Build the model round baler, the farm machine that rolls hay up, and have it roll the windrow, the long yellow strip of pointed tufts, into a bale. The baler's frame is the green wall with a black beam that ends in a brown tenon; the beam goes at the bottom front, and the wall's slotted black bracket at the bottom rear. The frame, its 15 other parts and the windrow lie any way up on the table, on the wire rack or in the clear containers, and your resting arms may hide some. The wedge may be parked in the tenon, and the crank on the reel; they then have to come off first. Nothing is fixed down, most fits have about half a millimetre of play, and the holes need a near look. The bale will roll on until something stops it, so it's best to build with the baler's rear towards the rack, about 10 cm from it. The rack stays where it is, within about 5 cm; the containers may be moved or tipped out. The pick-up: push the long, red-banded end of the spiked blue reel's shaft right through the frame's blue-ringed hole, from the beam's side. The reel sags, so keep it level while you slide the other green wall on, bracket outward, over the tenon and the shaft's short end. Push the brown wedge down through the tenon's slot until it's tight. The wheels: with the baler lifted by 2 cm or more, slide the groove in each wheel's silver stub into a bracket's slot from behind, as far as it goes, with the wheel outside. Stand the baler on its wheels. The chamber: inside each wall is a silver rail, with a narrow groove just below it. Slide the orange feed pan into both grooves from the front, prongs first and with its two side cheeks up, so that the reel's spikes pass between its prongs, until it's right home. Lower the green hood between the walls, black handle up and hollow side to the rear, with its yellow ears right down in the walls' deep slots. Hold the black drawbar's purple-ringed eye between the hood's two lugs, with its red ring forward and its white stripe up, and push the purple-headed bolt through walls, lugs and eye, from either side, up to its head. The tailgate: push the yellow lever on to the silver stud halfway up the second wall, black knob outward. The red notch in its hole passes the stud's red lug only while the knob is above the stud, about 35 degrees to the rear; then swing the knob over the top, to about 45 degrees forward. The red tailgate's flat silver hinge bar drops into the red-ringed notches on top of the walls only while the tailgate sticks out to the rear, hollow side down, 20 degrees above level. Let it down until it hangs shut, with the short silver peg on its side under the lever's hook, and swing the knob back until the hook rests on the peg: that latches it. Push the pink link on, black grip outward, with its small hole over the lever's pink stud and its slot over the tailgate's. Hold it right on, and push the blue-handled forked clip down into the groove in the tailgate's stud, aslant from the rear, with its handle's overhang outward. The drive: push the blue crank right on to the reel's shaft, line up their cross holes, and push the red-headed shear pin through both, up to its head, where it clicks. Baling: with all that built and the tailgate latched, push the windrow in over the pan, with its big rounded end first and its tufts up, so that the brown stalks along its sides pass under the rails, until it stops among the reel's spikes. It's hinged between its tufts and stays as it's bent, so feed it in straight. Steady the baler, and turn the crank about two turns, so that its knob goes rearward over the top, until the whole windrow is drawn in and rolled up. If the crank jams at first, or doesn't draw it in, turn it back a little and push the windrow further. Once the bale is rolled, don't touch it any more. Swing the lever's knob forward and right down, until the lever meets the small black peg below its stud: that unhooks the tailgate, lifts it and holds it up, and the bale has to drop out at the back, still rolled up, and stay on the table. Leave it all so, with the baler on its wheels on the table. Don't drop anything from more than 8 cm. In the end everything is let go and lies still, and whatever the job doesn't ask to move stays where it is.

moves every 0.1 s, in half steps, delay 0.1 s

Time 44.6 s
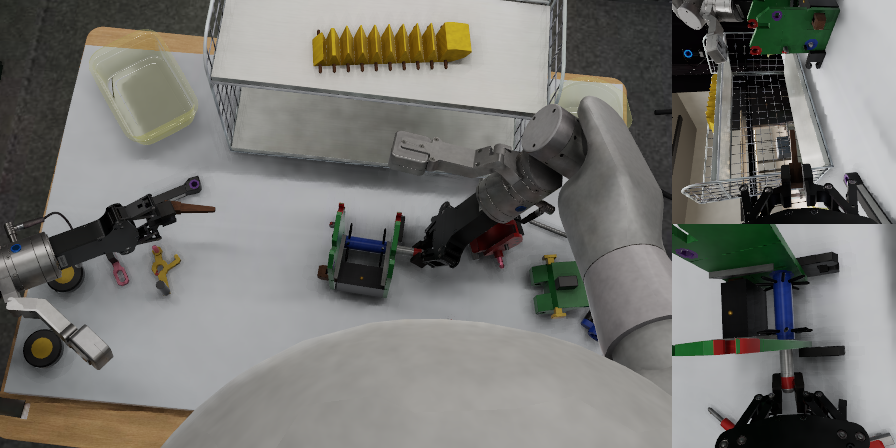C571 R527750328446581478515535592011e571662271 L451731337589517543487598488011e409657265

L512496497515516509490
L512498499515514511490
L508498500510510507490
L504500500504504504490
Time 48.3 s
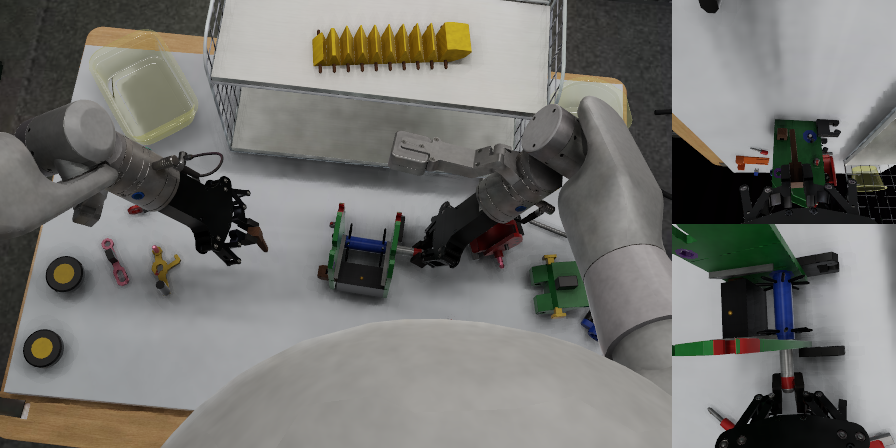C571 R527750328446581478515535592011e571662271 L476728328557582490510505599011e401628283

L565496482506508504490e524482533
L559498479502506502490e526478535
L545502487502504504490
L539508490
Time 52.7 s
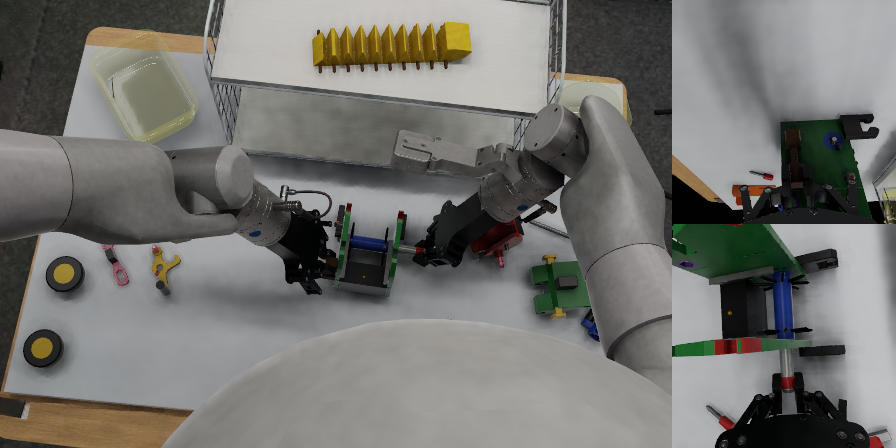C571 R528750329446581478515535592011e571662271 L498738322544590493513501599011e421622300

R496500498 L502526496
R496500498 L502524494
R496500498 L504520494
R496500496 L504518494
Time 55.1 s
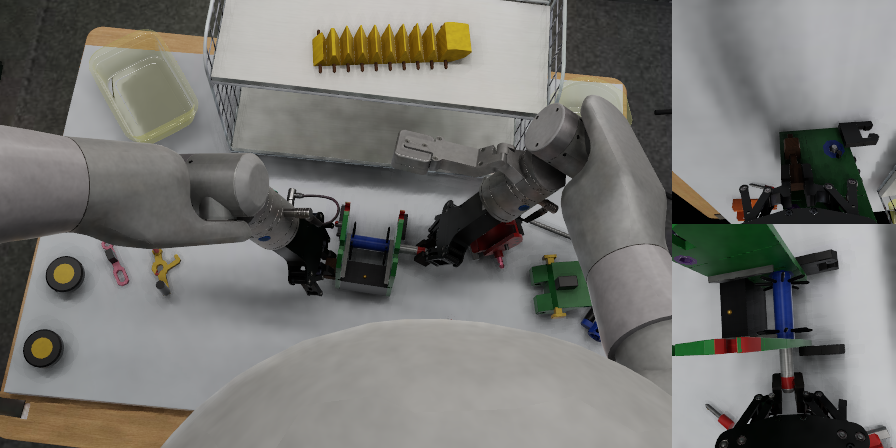C571 R528750329446582479516535593011e571662271 L498741323538592496516498599011e424623301

R494500496 L514520493
R494500496 L514518493
R494500496 L514518493
R494500496 L514518493
R494500496 L514518493
R494500496 L514518493
R494500496 L514516493
R494500496 L514516493
R494500496 L514516493
R494500496 L514516493
R494500496 L514516493
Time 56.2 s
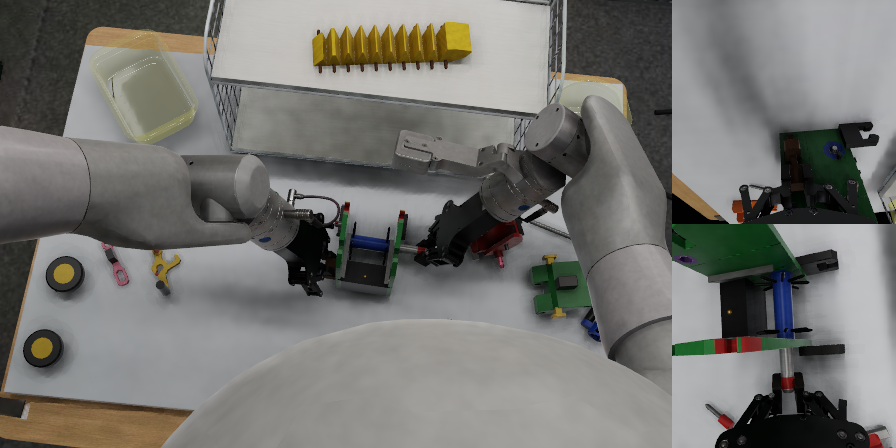C571 R528750329446581478515535593011e571662271 L498740322538592496516498599011e424623301

L500500500500500500490
L500500500
L502494500
L502492502
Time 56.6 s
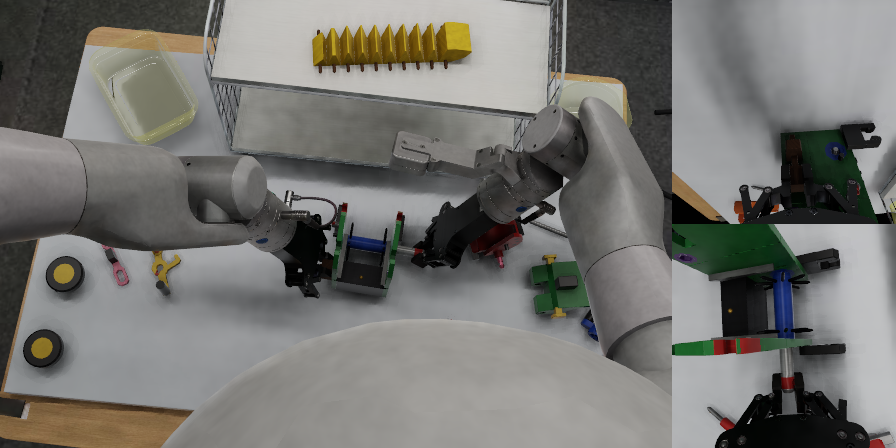C571 R527750328446581478515535592011e571662271 L497741322538592496516498599011e423623301

L502492502
L502494504
L502496504
L502496504
R500500502500500500514 L502494502
R500500500500500500508 L502492502
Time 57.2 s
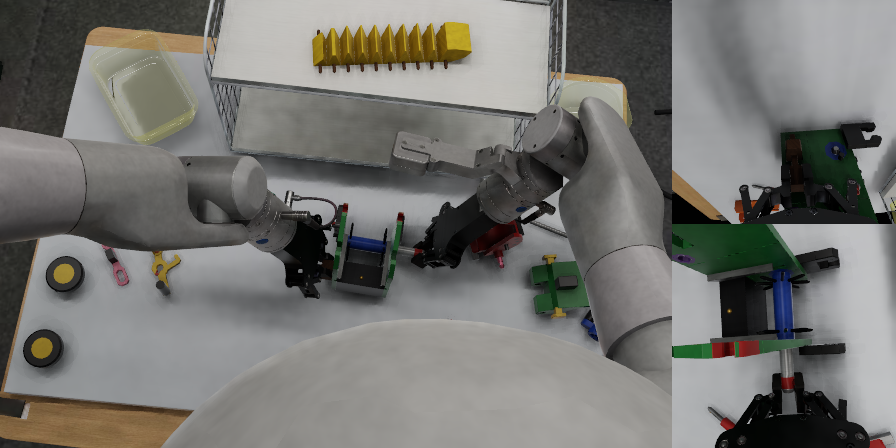C571 R527750328446581478515535592012e571662271 L497740322538592495516498599011e423622301

R506490504500500500505 L502494502500500500514
R510480505 L500498500500500500508
R525472511 L496492500500500500505
R531466512 L490484497
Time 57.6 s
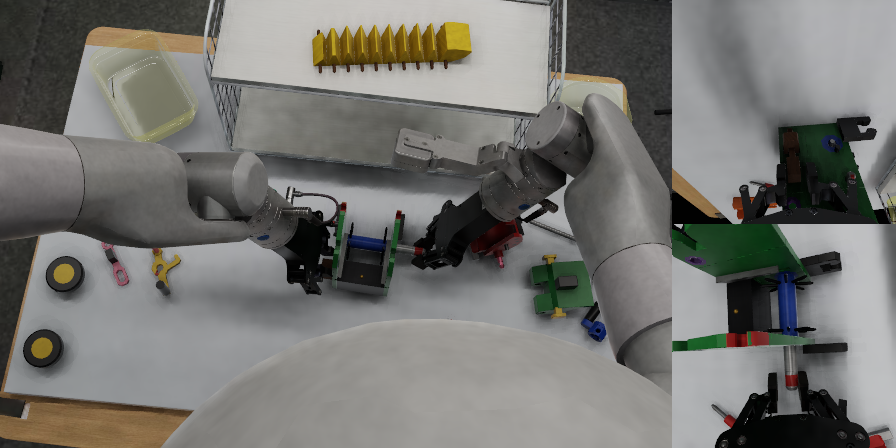C571 R528748328445581478515536592019e574661271 L498739323538592496516498599019e423621301

R530470506510486497500 L484470499
R524478497518474497500 L478462499
R516480491518468499500 L464478500500496502500
R513482489516468499500 L450498497500492500500
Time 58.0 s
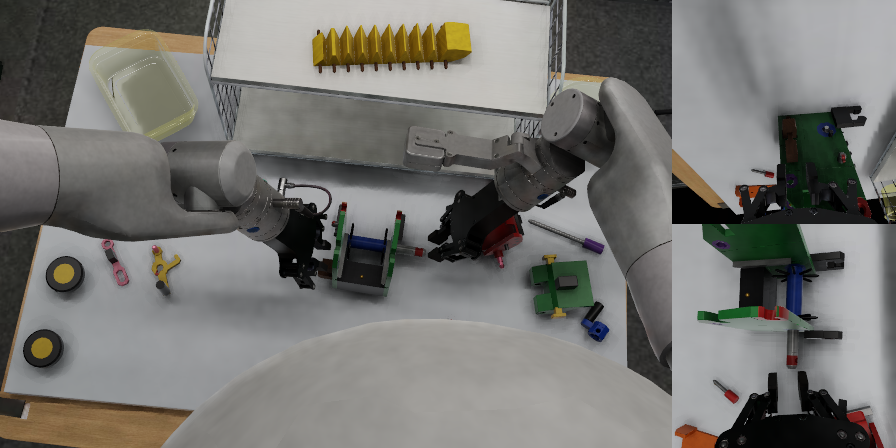C571 R532743329449583478504528596019e583659270 L495732323539592496515497599019e418617300

R514482495516472499500 L433508492498490500500
R510480497514474499500 L425506492498488500500
R510484495512480499500e530478506 L432506494500490500500
R508482500512480499500e531476508 L432506494500490498509
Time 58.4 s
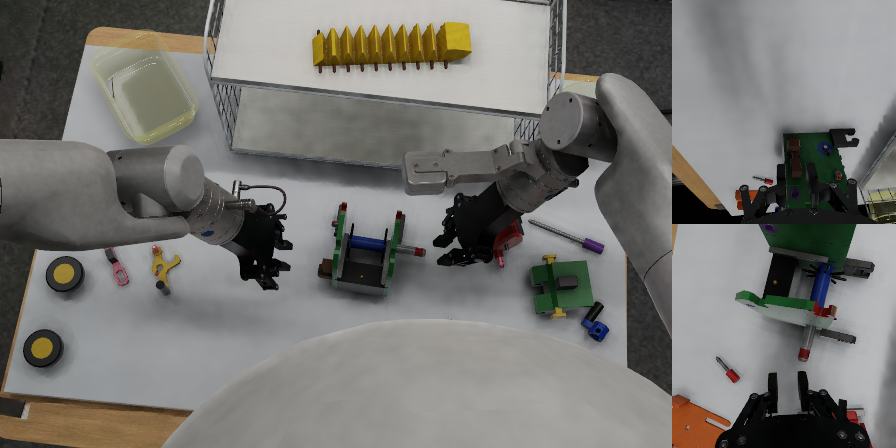C571 R534740327453585476485519597019e588657270 L483732323540592499508498600019e410615295

R514484499512478499500 L427504492500490498509
R506482502512478501500 L421504491500490500506
R506482500510480499500 L423504490498490500515
R506480500510478499500e525468515 L421504491498488500514
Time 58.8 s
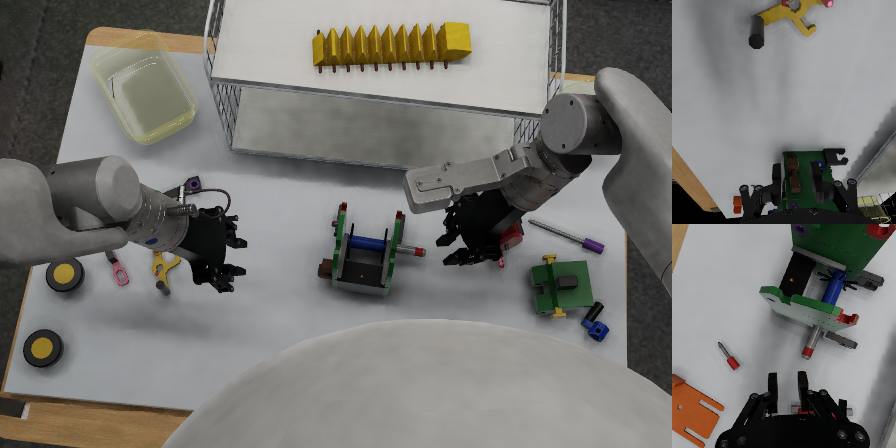C571 R535737326457587477470511595019e592653271 L469732322542591502501497600029e401613287

R504480500512478499500e527462518 L421504491500488500509e457500450
R512480507514478497500 L421502491498490498516e459502448
R506478504512478499500 L425502488498490498514
R504478502510478499500 L421504493500488500509
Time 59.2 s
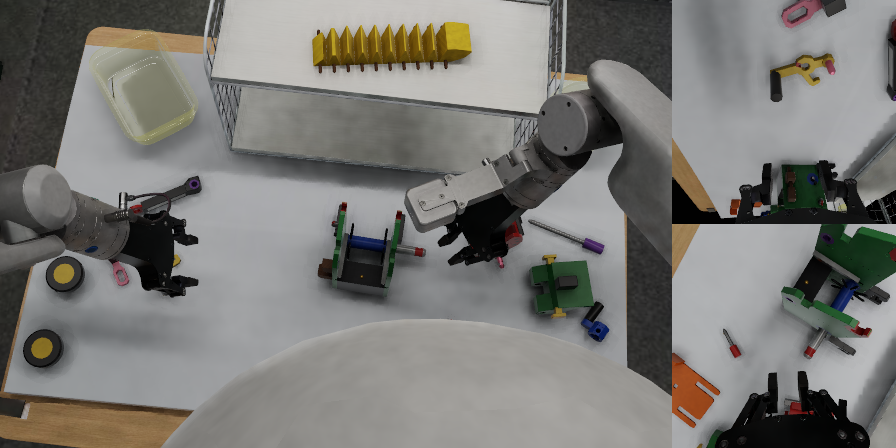C571 R536733325461589477456504590019e596648273 L455732321543590505494497600048e393612278

R502478502510478499500e515466517 L421506489498488498510
R502478504510478501500e515458521 L417506491498488498509
R507476510512478499500 L417506491498488500506
R504476508512478499500 L419506491498488500500
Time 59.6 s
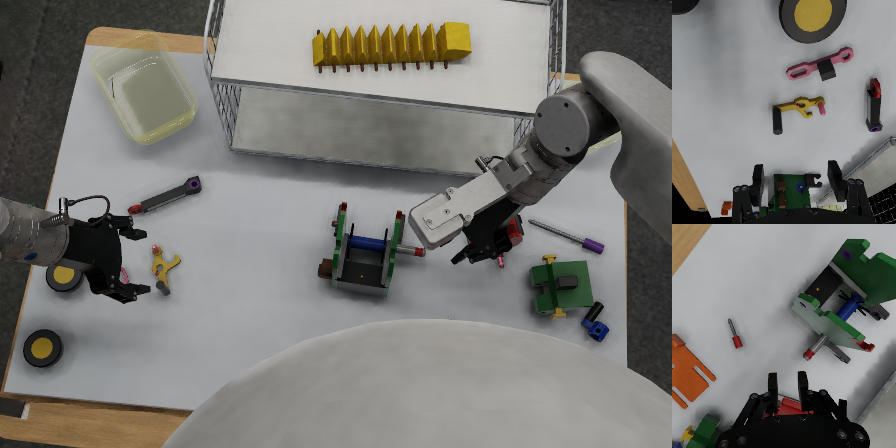C571 R536730325464591477442498581019e599643276 L440732320544589509486497599061e388611270

R498476504510478499500 L421506491500488500500
R500476504508478500500e505462520 L419508491498488500500e484508461
R498476506510476499500e503456524 L419512487498486498500e486510467
R503472514512476497500 L421514491498482498500
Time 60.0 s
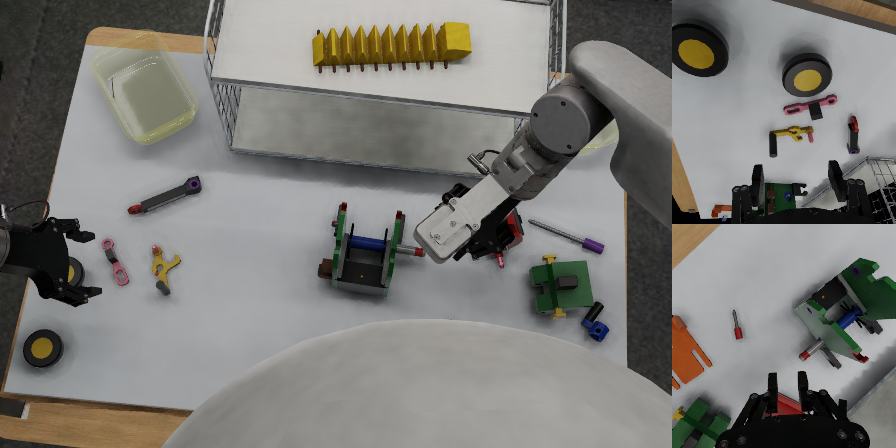C571 R535726325468592477430493571019e600638278 L425732320545589513478497598061e385612264

R499472510510478497500 L421516489498482498500
R494470508510472497500 L432528494498476496500
R491466511510466497500e492454527 L438544494498468496500
R485460515510466497500e482444535 L463534490496482498500
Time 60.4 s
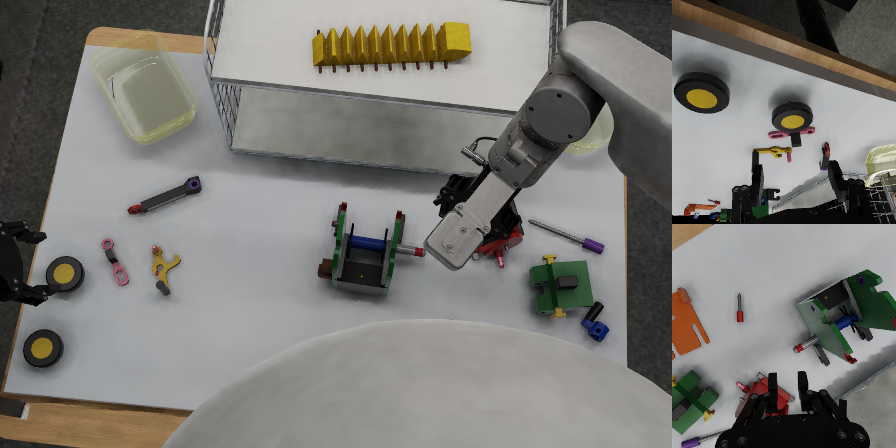C571 R535721326473594478418490556019e599633281 L412735321546587521462498592061e384613261

R485456521512464495500 L485518485
R479458521510464493500 L498506492
R477464519505464490500 L498506492
R469472524501466488500e428458544 L498506492
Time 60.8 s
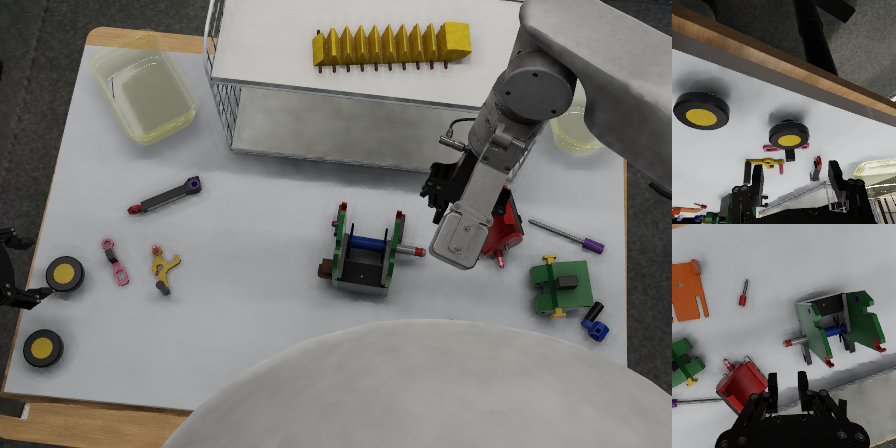C571 R532714329483596478406491532019e593625287 L409738320545587522458499591061e385615262

R463480526497468486500e408456545 L498504494e498506492
R462508528499482490500 L498504496e497504490
R461534520502494496500 L496502496
R468546506 L498502496
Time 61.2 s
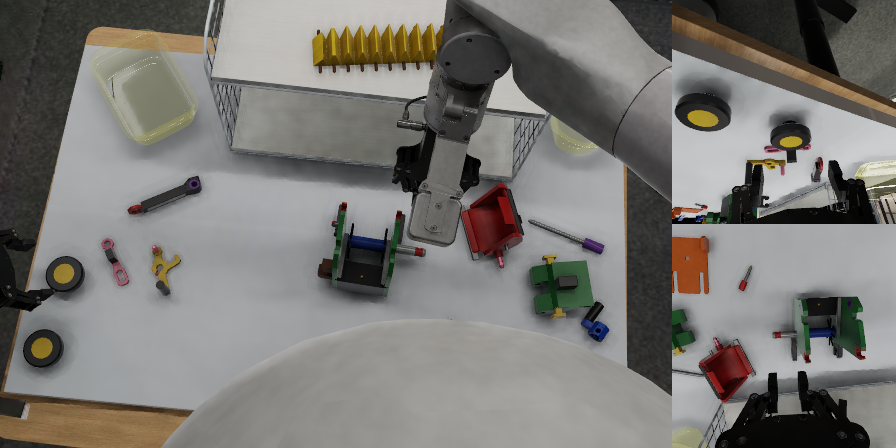C571 R526713334494597475401498516019e579620294 L409738320545587521458500591061e384615261

R472536502e454502509
R482530499e464494508
R492522504
R494518500
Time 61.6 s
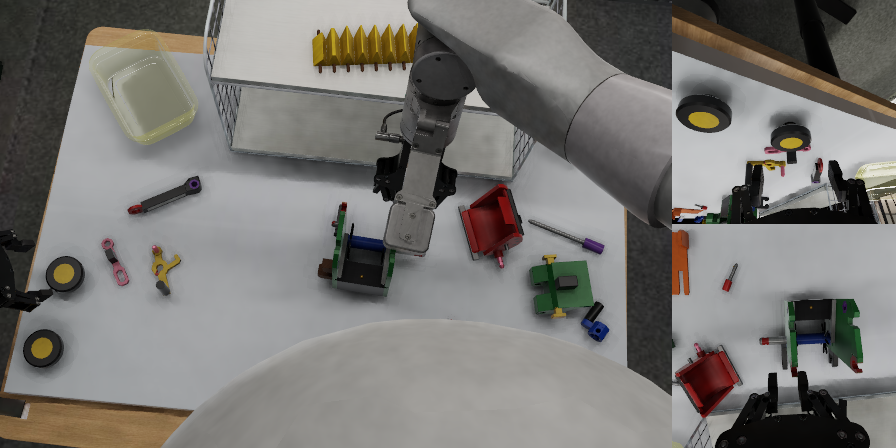C571 R522721334494597475401498516019e571623295 L408738320545587521458500591061e384615261

R494518496
R496514498
R496512498
R494512498e486496503
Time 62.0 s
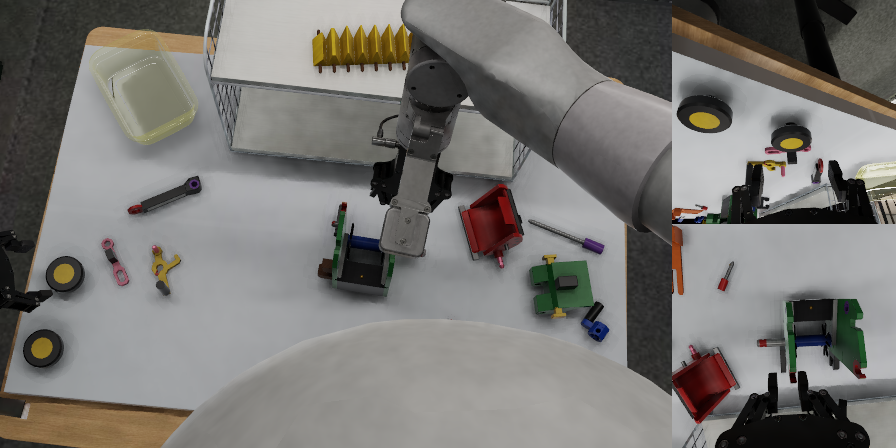C571 R521724334494597475401498516019e569624295 L408738320545587521458500591061e384616261

R494512498e486496503
R498508502
R498504502
hold
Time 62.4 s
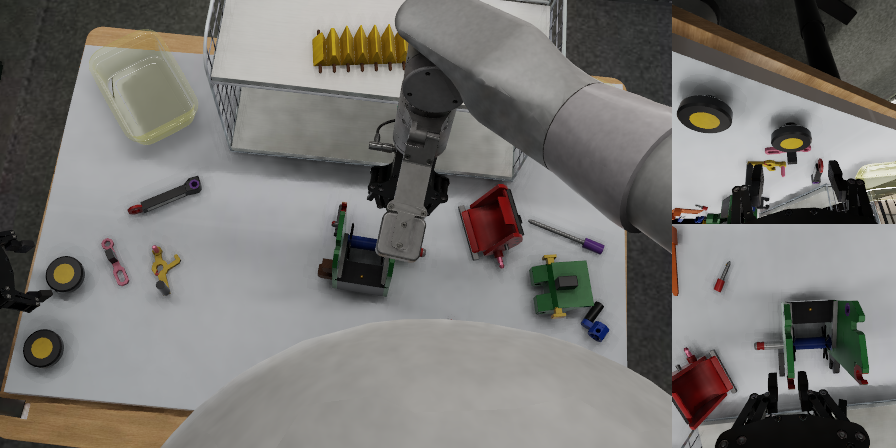C571 R520726334494597475401498516019e567624295 L408738320545587521458500591061e384616261

hold
hold
R496510500 L504510502
R494520498500500498500 L508520504
R494528492 L517536509
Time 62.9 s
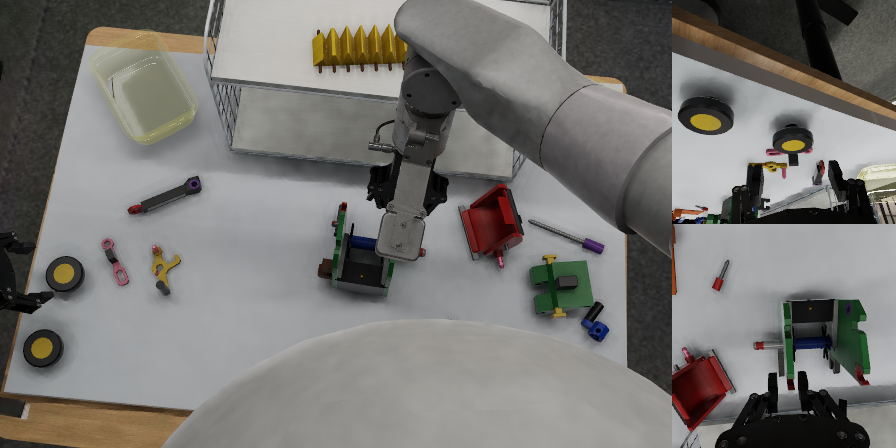C571 R520728334494597475401498516019e566625295 L409740320545587521458500591061e385617262

R493530490 L519548509
R498526492 L520546507
R498522494 L516540505
R498512496500500498481 L512528505
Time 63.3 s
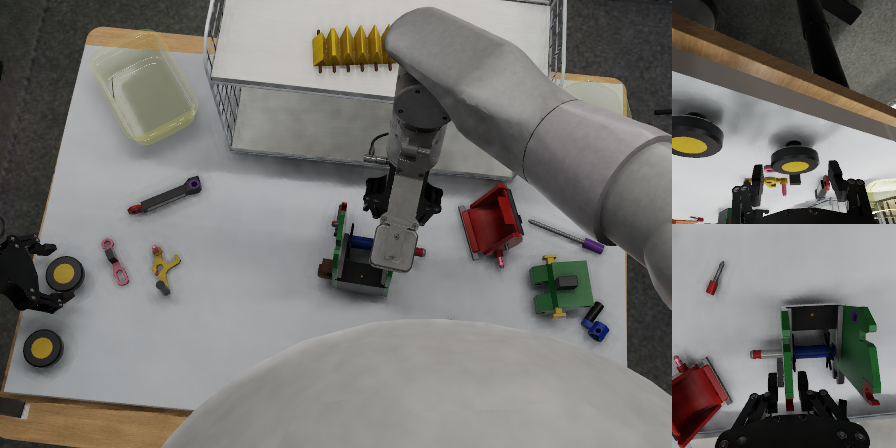C571 R519733333495597475401499516019e564628294 L413748321545587521458500591061e388622268

R498504498500500498481 L510520505
R500500500500500500491 L504510506502500502473
R500498500500500500495 L502504504502500500473
R500498500500500500495 L500500502500500500481
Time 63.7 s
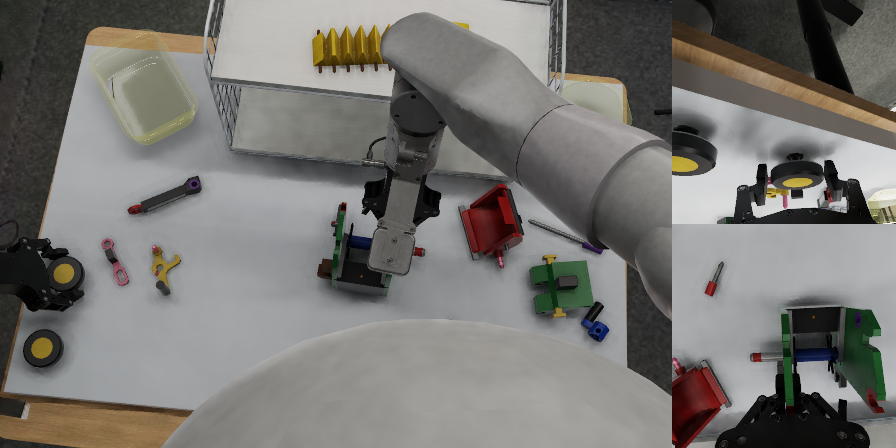C571 R519734332496597475401500516006e563629294 L414751322544587521458500591051e390624270

R500500500500500500495 L500500502500500500488
L500500502500500500488
L502500502500500500488
L500490502
L500482502
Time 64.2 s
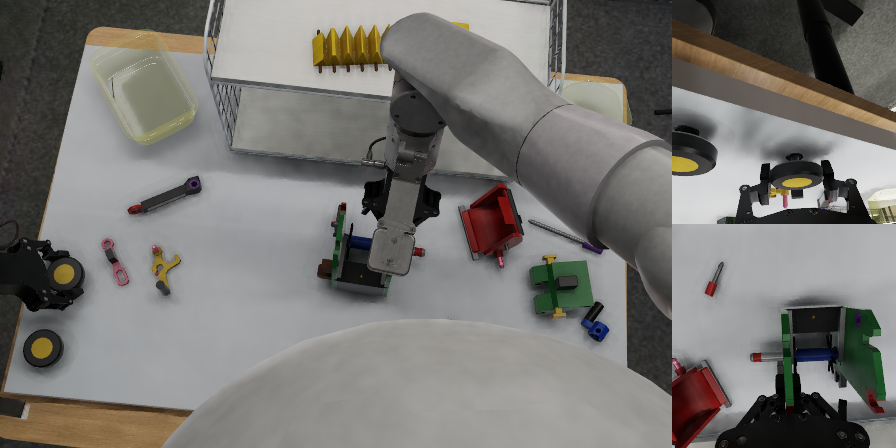C571 R519734332496597475401500516006e563629294 L414751322545587521458500591047e390624270

L500476500
L500476500
L500478500
L500482502
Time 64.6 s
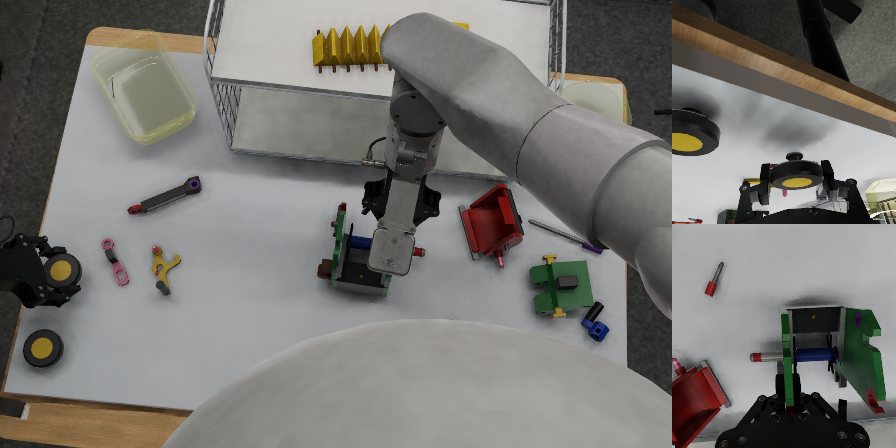C571 R519734332496597475401500516006e563629294 L414747322544587521458500591047e388621268

L500484500
L500486500
L498486500
L500486500
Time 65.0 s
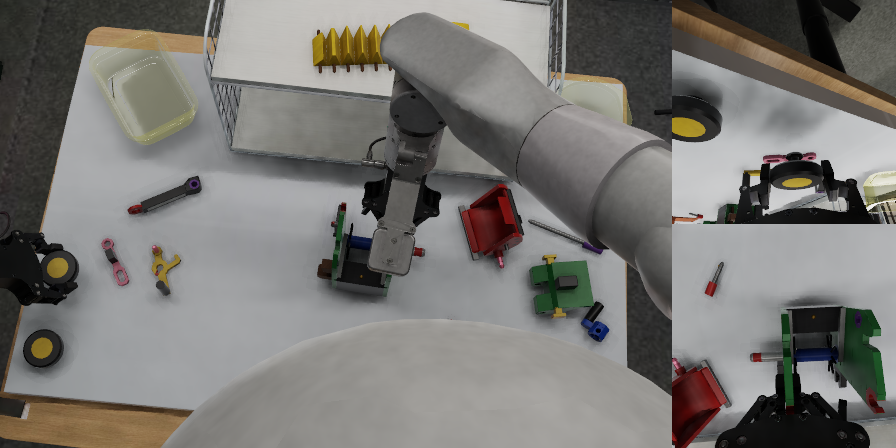C571 R519734332496597475401500516006e563629294 L414744322544587521458500591047e387619266

L500490500
L500494502
hold
hold
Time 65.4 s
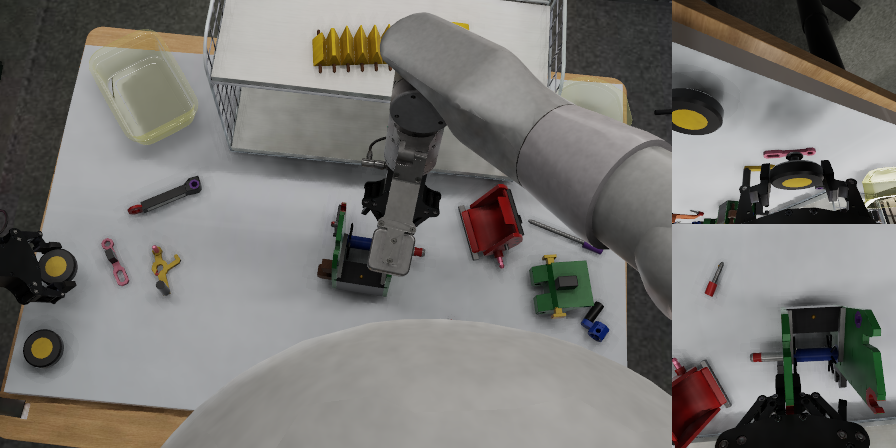C571 R519734332496597475401500516006e563629294 L414743322545587521458500591047e387618266

hold
R500494500 L524492505492490492490
R500488500 L549486509481482485490
R500472502 L567482518477482481490
R498462504 L569482522477482481490
R498456506 L568484524479480481490
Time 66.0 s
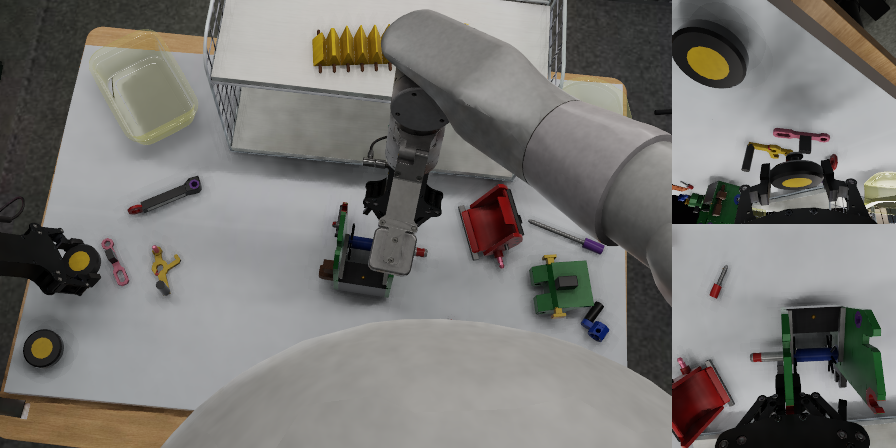C571 R520731332496597475401500516006e564627294 L424740323551585515448517583047e388619269

R498456504500500502495 L569486522479480481490
R498472504 L541492512487490489490
R495476480 L543494512485490489490
R491472454 L555492517479482485490
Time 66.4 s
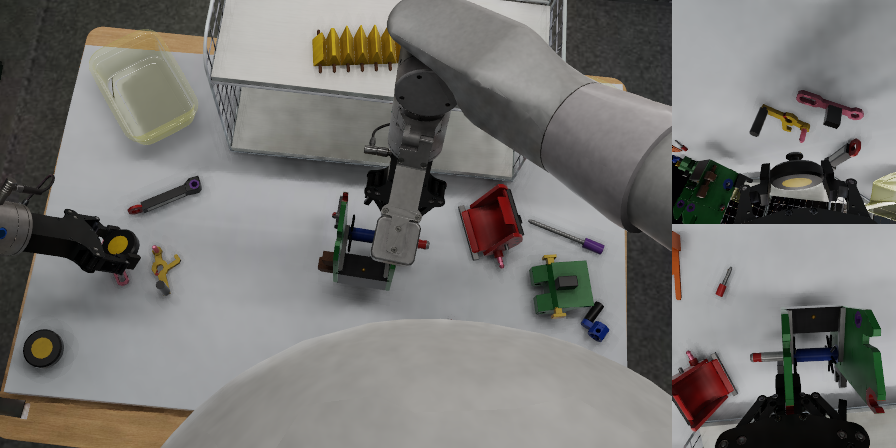C571 R519725331496597475401500516006e568623295 L435737327559580510441534573047e391621273

R494474464 L549494515487490489490
R499476476 L545496511487490491490
R496476470e520464503 L557494515479482485490
R495482476e510466503 L549494513485488489490
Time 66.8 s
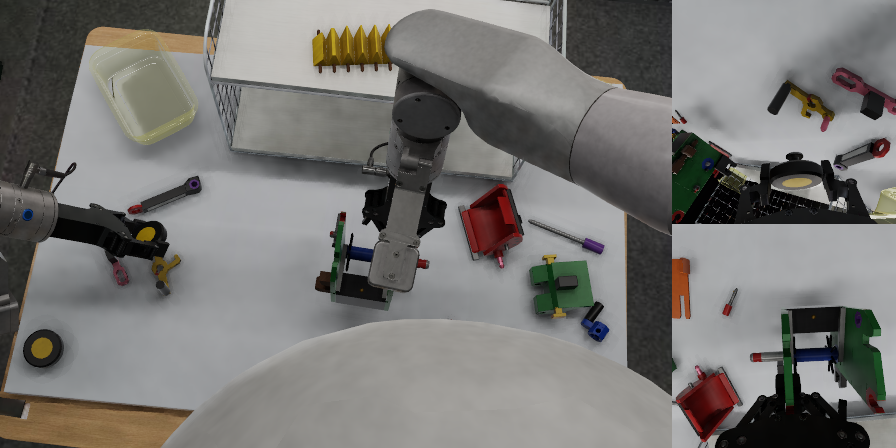C571 R519721324496597474401500516006e574619295 L446736330565575507438548562047e394624277

R500490496 L545498513487488489490
R500496504 L557496519481482485490e521530511
R496496500 L547498511485490489490
R496496500 L547496513485488487490
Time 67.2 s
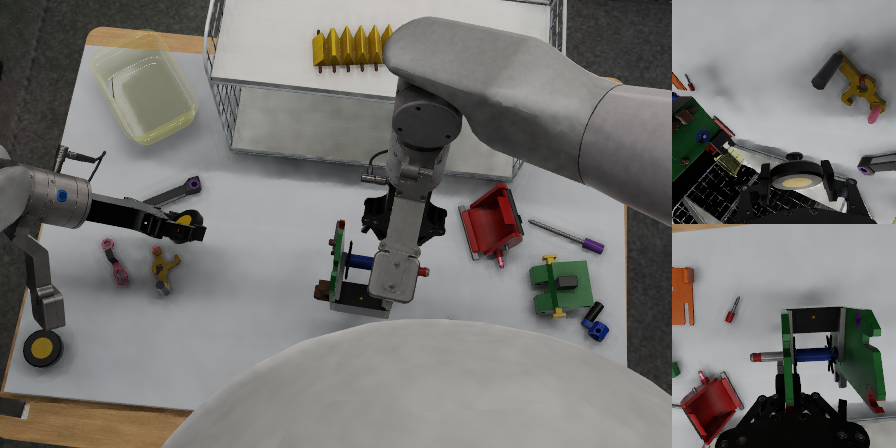C571 R519720322496597475401500516006e575615296 L456735333571570506437560549047e398628280

R498498500 L559496517479482485490
Re494486502 L547498511487488489490
Re492486502 L545502511487488489490
L555500517479482485490
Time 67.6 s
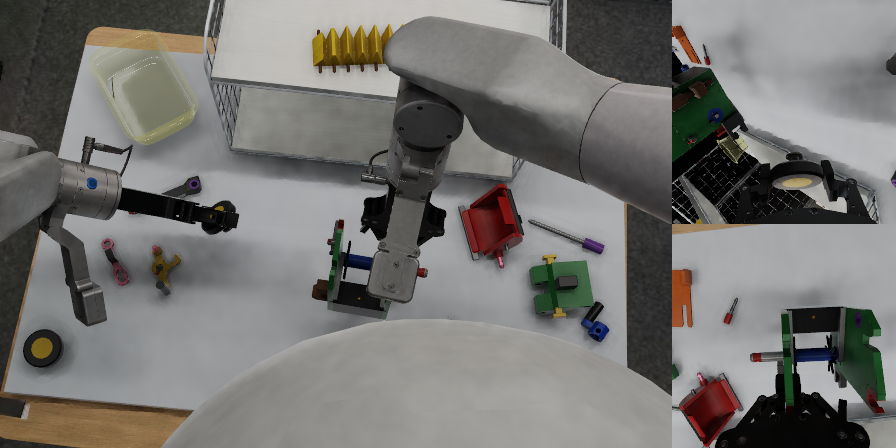C571 R518720322495597475401499516006e575614296 L466734336577564505439571535047e402632283

L571498518477480481490
L565502516477480481490
L561506512475480481490
L561504512475480481490
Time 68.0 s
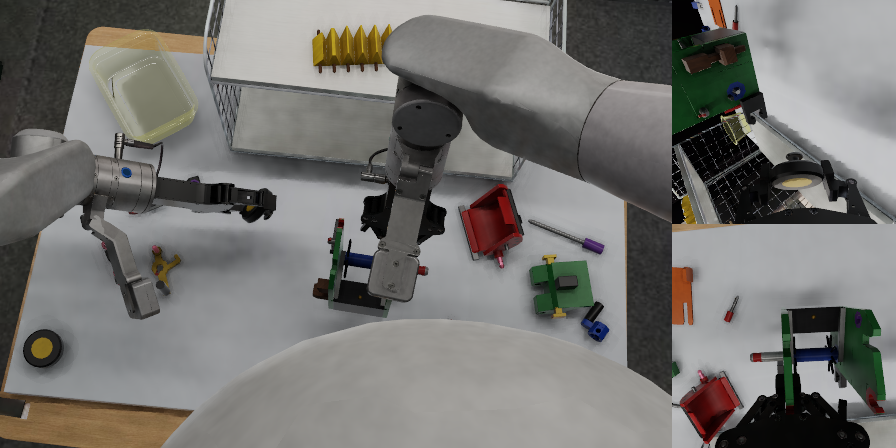C571 R518719322496597475401500516006e575614296 L479733340584554507446583514047e409638285

L557506509477480483490
L552508507477480483490
L546508503475480481490
L542510502475480481490
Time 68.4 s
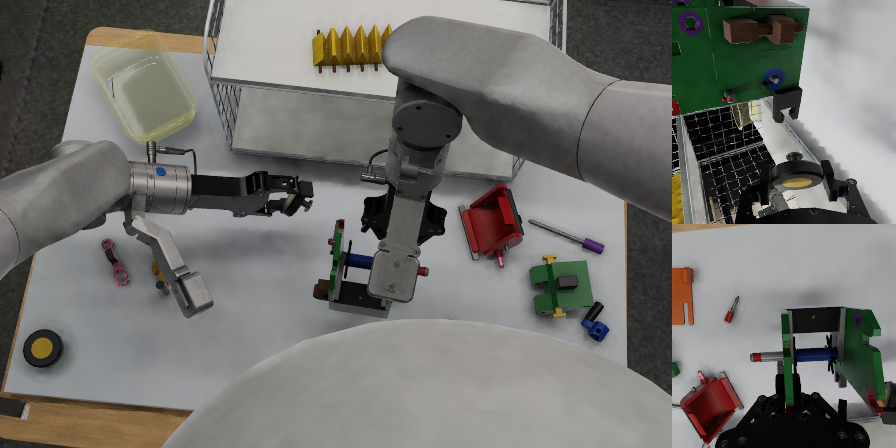C571 R518719322496597475401500516006e574613296 L490733342589543512457590491047e415645286

L524510499485488491490
L520510497485488491490
L522506501481482485490
L520510495485488489490
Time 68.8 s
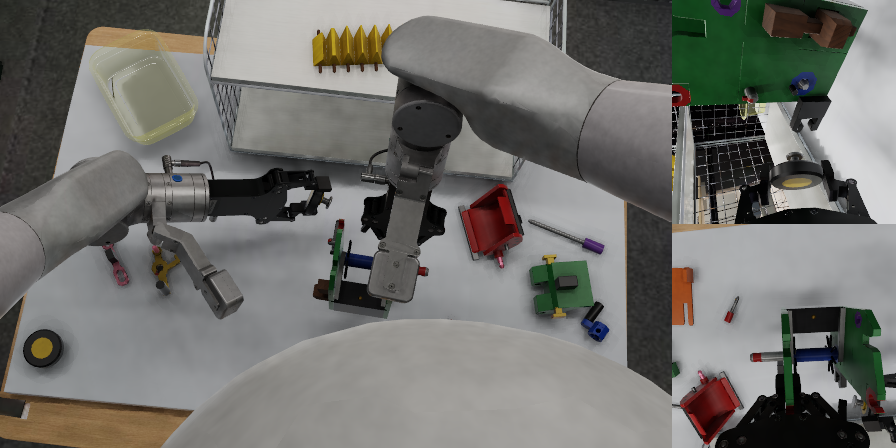C571 R518719322496597475401500516006e574613296 L496734343592536517469592475047e419650284

L514510491485490491490
Re494492502 L512508495485486489490
Re494490502 L512510491485488489490
L506508492490492495490
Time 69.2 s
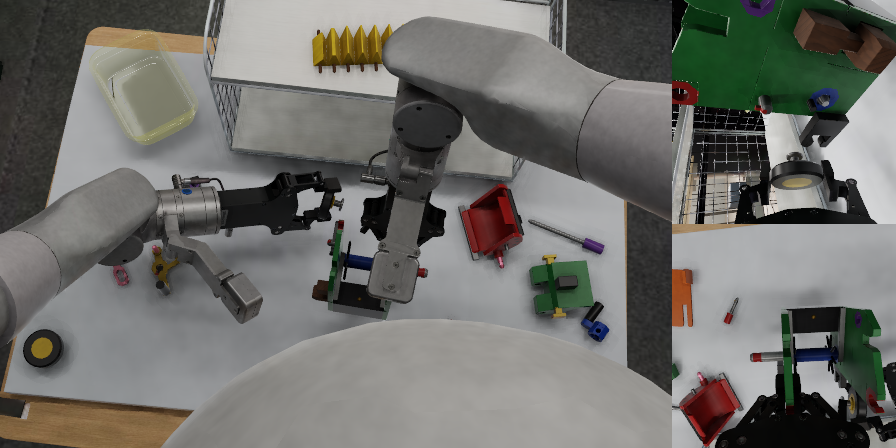C571 R518720322495597475401499516006e574613296 L499735342593530522479591463047e421653282

L502508494492492494490
L502508492489490491490
L503510488485488489490
L503508490487490491490
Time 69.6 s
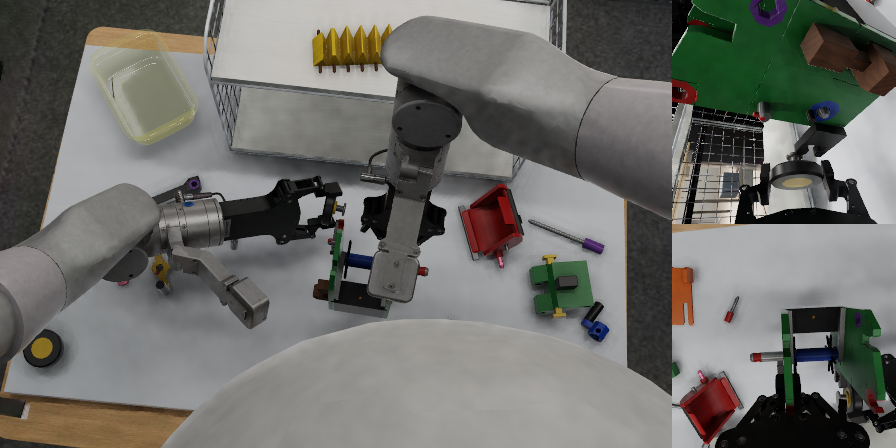C571 R518719322496597475401500516006e574612296 L500736341593527526487588455047e422656280

L502508492494496496490
L500504496
hold
hold
